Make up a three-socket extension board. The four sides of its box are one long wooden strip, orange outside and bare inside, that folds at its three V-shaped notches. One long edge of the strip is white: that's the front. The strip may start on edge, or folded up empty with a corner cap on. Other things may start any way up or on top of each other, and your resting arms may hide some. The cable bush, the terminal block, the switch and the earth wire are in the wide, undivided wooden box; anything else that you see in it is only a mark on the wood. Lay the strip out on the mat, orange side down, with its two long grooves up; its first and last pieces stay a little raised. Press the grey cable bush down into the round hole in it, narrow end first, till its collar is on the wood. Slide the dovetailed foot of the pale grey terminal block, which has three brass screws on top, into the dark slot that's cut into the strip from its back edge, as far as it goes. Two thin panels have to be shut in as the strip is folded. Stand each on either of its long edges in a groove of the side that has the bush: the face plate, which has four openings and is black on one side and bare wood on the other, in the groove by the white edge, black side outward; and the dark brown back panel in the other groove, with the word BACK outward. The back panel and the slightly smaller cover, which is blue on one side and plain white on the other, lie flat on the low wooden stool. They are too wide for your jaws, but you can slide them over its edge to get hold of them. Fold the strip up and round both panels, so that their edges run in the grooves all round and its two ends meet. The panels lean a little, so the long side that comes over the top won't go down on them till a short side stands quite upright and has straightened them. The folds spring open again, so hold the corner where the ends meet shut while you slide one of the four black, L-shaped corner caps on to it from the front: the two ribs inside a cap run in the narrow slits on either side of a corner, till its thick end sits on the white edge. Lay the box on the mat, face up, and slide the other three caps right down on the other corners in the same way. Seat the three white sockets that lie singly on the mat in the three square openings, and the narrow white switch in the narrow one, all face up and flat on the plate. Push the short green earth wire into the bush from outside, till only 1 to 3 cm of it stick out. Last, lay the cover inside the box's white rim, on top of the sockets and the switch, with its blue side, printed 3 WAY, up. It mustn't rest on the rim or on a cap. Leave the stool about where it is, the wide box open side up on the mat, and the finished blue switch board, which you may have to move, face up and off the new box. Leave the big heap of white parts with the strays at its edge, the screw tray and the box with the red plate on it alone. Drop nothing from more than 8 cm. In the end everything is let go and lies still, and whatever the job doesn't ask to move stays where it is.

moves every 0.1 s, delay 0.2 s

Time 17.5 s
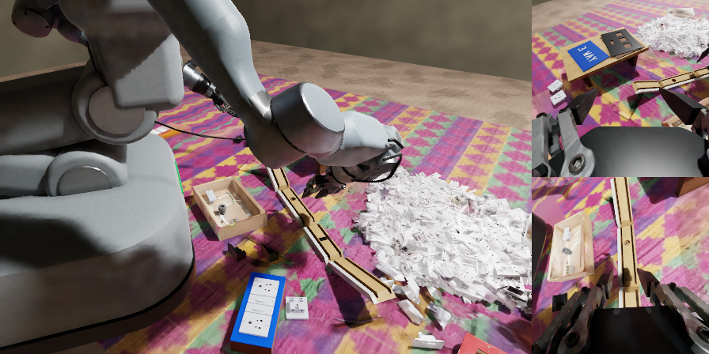C531 R527647462460579547590524536045e505551363 L483614545580560507506503400101e347529508

R460498499505496498500
R473498499503497499500
R474499498503497498500
R468500498504497497500
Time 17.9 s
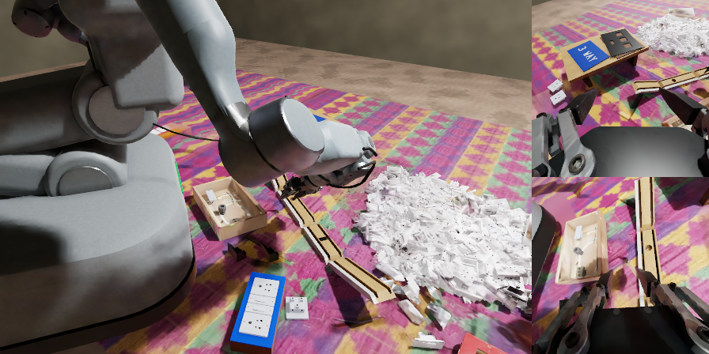C531 R514647462460577550589519541045e497553355 L483614545580560507506503400101e347529508

R472501497502498499500
R472499498503497499500
R469499498504497498500
R473501497502498499500
